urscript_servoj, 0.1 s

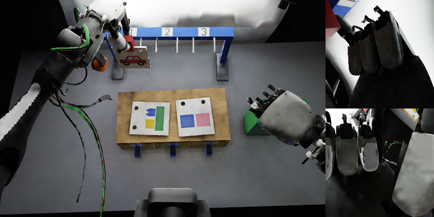R joints -61 -11 33 -14 61 -74, 356 -221 240, 20 36 -91, -62 -67 -40, 47, tips 39 111 70, 42 38 76, 26 76 4, 40 74 -8, 53 73 -26. L joints -3 -75 91 29 26 24, 603 141 226, -3 -72 -69, 100 -4 -1, 20, tips 37 -96 70, 36 -50 71, 20 -73 12, 33 -72 -2, 47 -71 -16. Camera 145 -4 862, 35 6 -93, -1 -100 -7
servoj([-1.0667, -0.1983, 0.5688, -0.2431, 1.0650, -1.2944]) # right
rq_move(130) # right
set_thumb([0.039, 0.111, 0.070]) # right
set_index([0.042, 0.038, 0.076]) # right
set_middle([0.026, 0.076, 0.004]) # right
set_ring([0.040, 0.074, -0.008]) # right
set_little([0.053, 0.073, -0.026]) # right
servoj([-0.0448, -1.3050, 1.5928, 0.4979, 0.4508, 0.4173]) # left
rq_move(200) # left
set_thumb([0.037, -0.096, 0.070]) # left
set_index([0.036, -0.050, 0.071]) # left
set_middle([0.020, -0.073, 0.012]) # left
set_ring([0.033, -0.072, -0.002]) # left
set_little([0.047, -0.071, -0.016]) # left

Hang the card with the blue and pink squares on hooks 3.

servoj([-1.2298, -0.2104, 0.5815, -0.2386, 1.2579, -1.3730]) # right
rq_move(114) # right
set_index([0.042, 0.039, 0.076]) # right
servoj([-0.0237, -1.3097, 1.6001, 0.5111, 0.4328, 0.3975]) # left
rq_move(255) # left
